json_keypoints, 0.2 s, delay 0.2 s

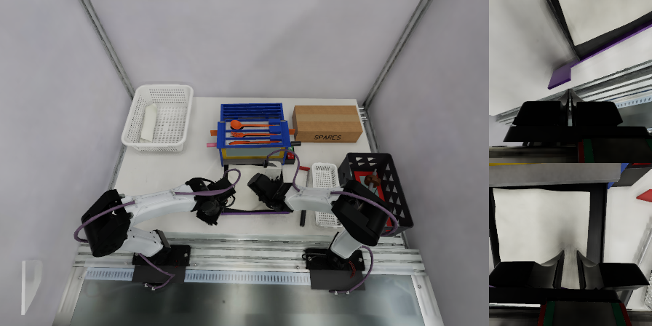R 249 -74 29, 69 4 -72, 4 -100 -2, 25. L 117 137 45, 15 -6 -99, -45 -89 -1, 0. Camera -171 2 960, 51 2 -86, 3 -100 0
{"right": {"points": [166.1, -78.1, 115.4, 248.3, -51.1, 29.3, 249.8, -96.0, 28.4]}, "left": {"points": [99.2, 144.7, 163.6, 112.6, 128.0, 45.2, 121.7, 145.8, 45.4]}}

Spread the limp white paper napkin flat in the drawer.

{"right": {"points": [166.3, -90.9, 117.6, 245.2, -64.7, 28.2, 247.2, -109.6, 28.1]}, "left": {"points": [99.1, 144.9, 163.6, 112.6, 128.2, 45.1, 121.6, 146.0, 45.3]}}
